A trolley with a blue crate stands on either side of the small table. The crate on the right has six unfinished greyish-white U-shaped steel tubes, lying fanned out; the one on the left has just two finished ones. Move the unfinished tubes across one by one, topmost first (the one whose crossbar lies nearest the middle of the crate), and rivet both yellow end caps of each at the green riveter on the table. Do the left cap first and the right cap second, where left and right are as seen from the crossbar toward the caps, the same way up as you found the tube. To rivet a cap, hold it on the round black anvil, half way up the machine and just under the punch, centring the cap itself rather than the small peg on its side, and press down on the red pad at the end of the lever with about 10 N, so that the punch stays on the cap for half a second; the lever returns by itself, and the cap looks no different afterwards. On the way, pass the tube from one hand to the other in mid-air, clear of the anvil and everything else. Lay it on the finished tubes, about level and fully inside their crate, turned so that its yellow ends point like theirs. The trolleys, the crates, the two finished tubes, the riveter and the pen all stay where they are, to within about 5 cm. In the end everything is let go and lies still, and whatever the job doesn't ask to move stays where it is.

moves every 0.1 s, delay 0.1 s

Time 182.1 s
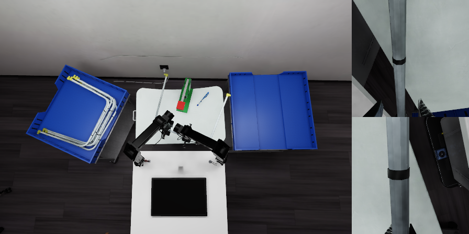C578 R505894289509599496467499406013 L474881301525596490533501594034

hold
hold
hold
L503508498
L505515496499500499500
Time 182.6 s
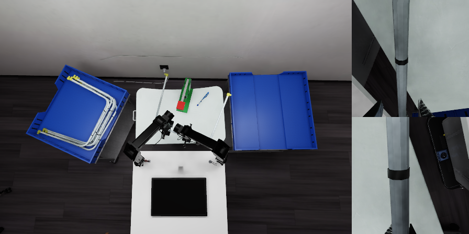C578 R506894289510599497467500406013 L474882301525596490533501594034

L507525496
L509531496499500499500
L509526497
L507519499
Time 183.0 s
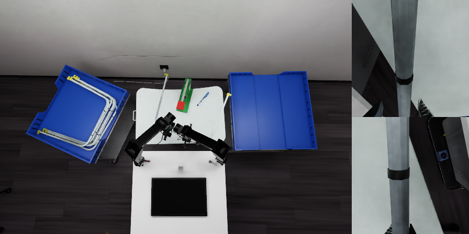C578 R506894289510599497467500406013 L476891299525596488533503594034

L504509501501500499466
L502504501500500500466
L501501500500500500481
L500501500500500500489
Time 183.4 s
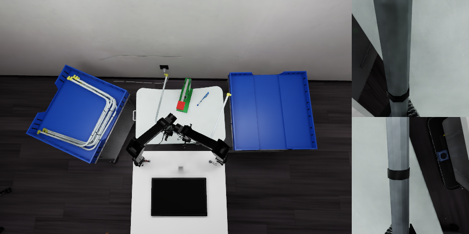C578 R506894289511599497467500406013 L478894299526596488533503594013

L500500500500500500489
L500500500500500500489
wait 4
R500500500500500500522
R500500500500500500522
R499500499499500501517
R499500496497500501500 L502498502
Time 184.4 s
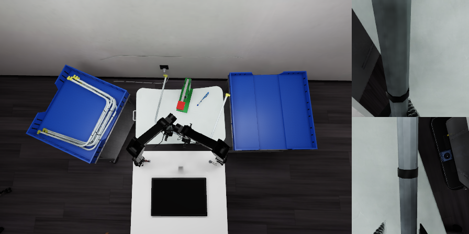C578 R506894290511599499467503406032 L477895298524596487532505594013

R499500495497500501500 L503498503
R500500497 L503498503
R500500497 L502498502
R501495498 L501499501
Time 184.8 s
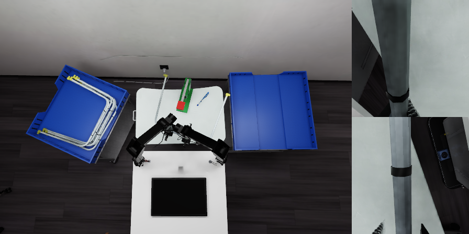C578 R506894290510599497467501406033 L477895299525596487533504594013

R500489499
R500478501501500500500 L493499499
R500470503502499500500 L485499498
R502461512506497500500 L470500495
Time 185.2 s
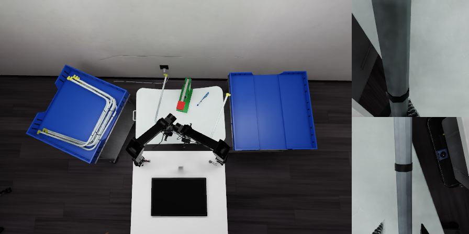C578 R505889290510599497467501406033 L476894299526596488533503594013

R504456520509496500500 L459501492
R505452527512495501492 L445502489500500500490
R506450530514494501492 L437502488
R505450533515493501490 L433501486
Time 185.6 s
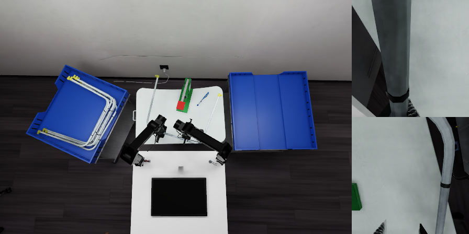C578 R505872298506599509470511405029 L459894296526596490531501595013

R503452535515493500494 L432501486499503499490
R498457540516493500491 L434501485499504499490
R494462545517492500494 L436502485499504498490
R488473548517492501491 L438502488499505498490
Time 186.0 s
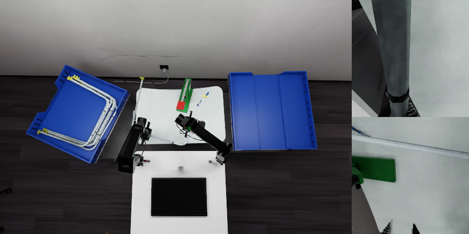C578 R503852314500595531478530407016 L429894291525597493530500595013

R484482550517493501493 L440501490498506497490
R480492548514494501494 L439501495498507497490
R479496544513495501500 L437500499499507497490
R483498536511496501500 L443500505499508497490
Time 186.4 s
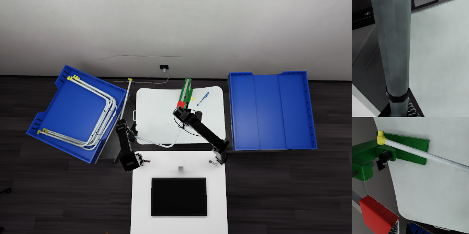C578 R497848328495589545483543411006 L406895290525597492532500595013

R485497530510497501500 L450500508498509497490
R490496523508498501495 L467500512498507496490
R493498518506498500495 L480500513498505496490
R496497511504499500500 L497499511498502495490
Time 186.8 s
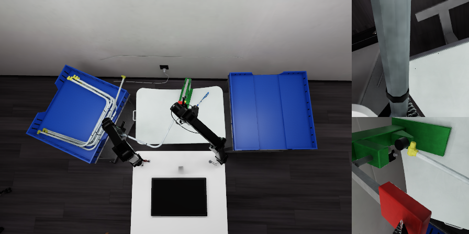C578 R492848337492585552486550415000 L386895295522597491540499592013

R497497507503500500500 L507499508497500495490
R499498505 L510499502497499495490
R499498504 L509500497497498495490
R499498504 L508500495497498496490
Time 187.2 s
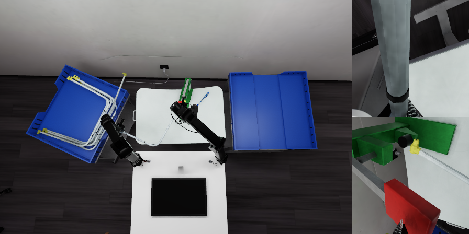C578 R491848338491585553487551415000 L385895299522597490543499590013

R500499504 L508500495498498496490
R500499503 L508500495498498496490
R499499502 L507500495498498496490
L506500497498498496490
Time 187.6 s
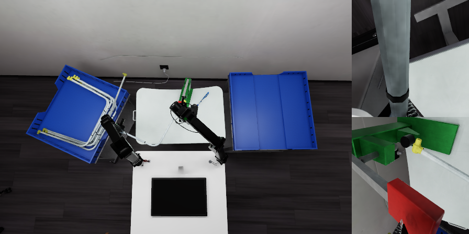C578 R491848339492584554487553416000 L386895299523597489543500590013

L504500498499498497490
L503500499
hold
hold
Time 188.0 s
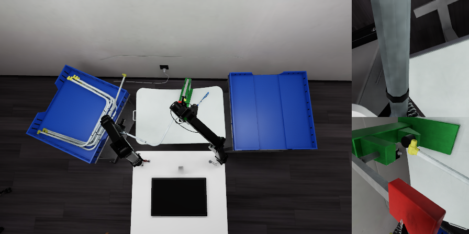C578 R491848339492584554487553416000 L387895298526596489541499591013

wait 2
L501501502
L502501505
L504502510
L504502515
L504502517
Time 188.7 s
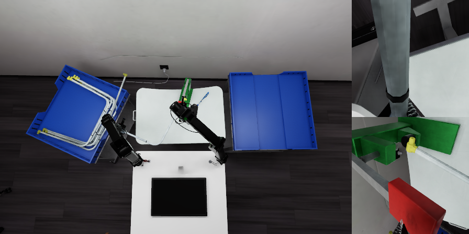C578 R491848339492584554487553416000 L388895300527596488541500591013

L504501518
L503500515
L502500511
R500506500 L500502506
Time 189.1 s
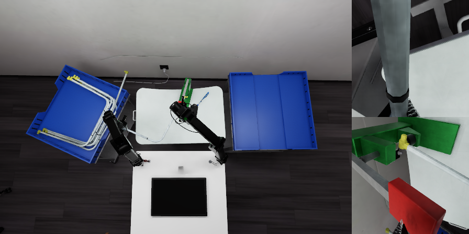C578 R491848339492584554487553416000 L390896305527596488541500591013

R500512500 L500505504
R500523499 L499506503
R500529498 L499507502
R500537497 L499507502
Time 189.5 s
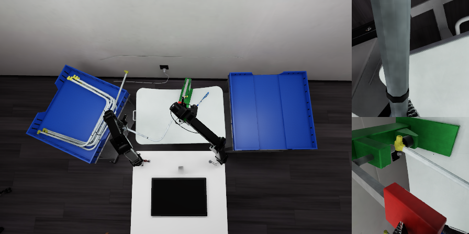C578 R491854339492583555487553417000 L390897306527596488541500591013

R499539497 L499507502
R499535497 L499505502
R499532497 L499503502
R499525496 L499501502
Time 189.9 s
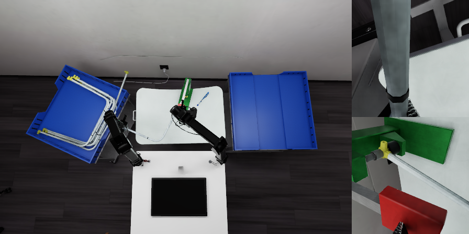C578 R491867338492583556487555417000 L390899306527596488541500591013

R499526496497499501500 L500501502
R499525493494499500500 L500501502
R500525491492498499500 L499501502
R501525490491498498500 L499501502
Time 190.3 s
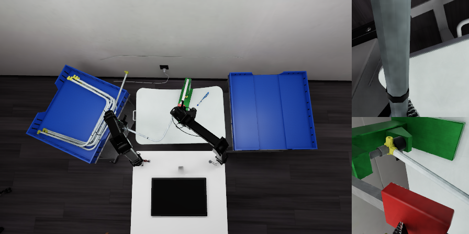C578 R490867340490578562484560421000 L390899306527596488541500591013

R501525490491498498500
R502525489491498498500
R502525489490498498500
R502526489490498498500
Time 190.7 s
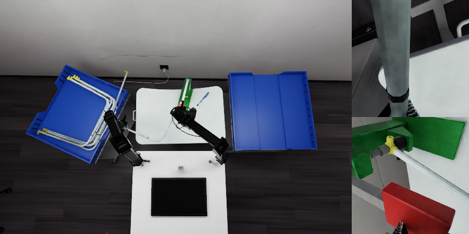C578 R490867340490578562484560422000 L390899306527596488541500591013

R502526489490498498500
R502526489490498498500
R502525489490498498500
R502525489490498498500
R502526489490498498500
R502518489490498498500
R502510490490498498500
R502493490490498498500
R503476492492498498500
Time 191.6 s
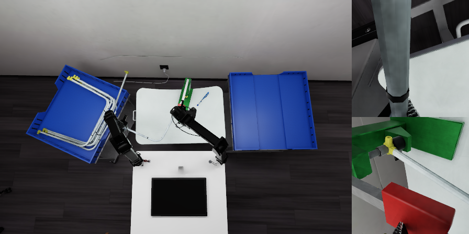C578 R490866340490580559484558420000 L390899307526596489541499591013

R507457493495499498514 L498494495
R511449493496499498506 L495489492
R532467478495499498518 L485489480499498500490
R550486464495499497514 L476492471499496500490
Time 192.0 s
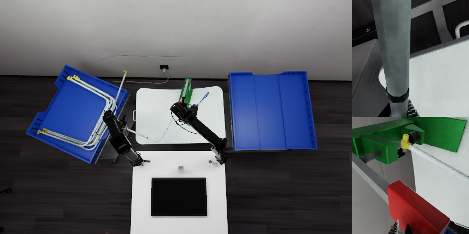C578 R492849339490581558485556419009 L388897306527596490540499592013

R554495462496499498526 L464497471499490500490
R549495467499499500517 L456499477499485500490
R539499473499499501519 L453501490499480500490
R530499478499499501511 L454502500499477500490
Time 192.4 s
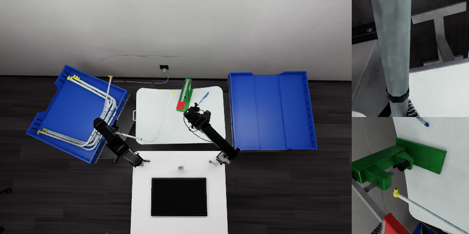C578 R513845327492583555486554417037 L374896297528596495523499597013

R520500485499499501510 L457503507499474499490
R514501488499499501505 L458502510500472498490
R507502493 L460502511500472498490
R502502496 L461502511500472498490
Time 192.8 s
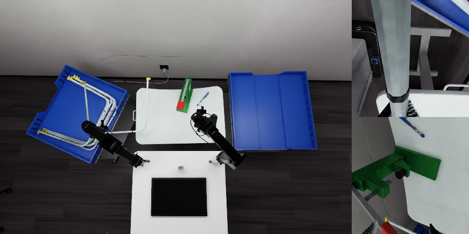C578 R521844322491583556486554417049 L355898299527596503491499600013

R500502498 L463502511500472499490
R500502498 L463501511500471499490
R500501498 L463501512500471499490
R500501498 L463501513500471499490
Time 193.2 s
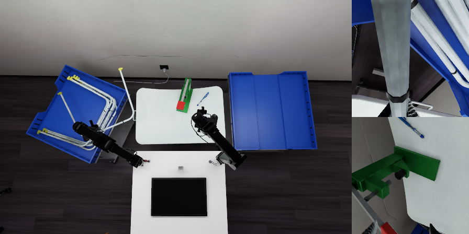C578 R521845321491583555486554417049 L338899304524596514453500588013

R500501499 L464501514500471499490
L464501515501471499490
L465501515501471499490
L465501516500470500490
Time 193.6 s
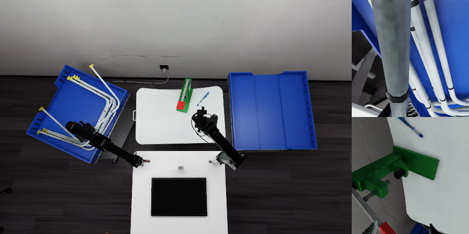C578 R521845321491583555486553417049 L326901308520596520428501570013

L469509515500474500490
L472517513500477501490
L482530507501486501490
L490538503501494502490
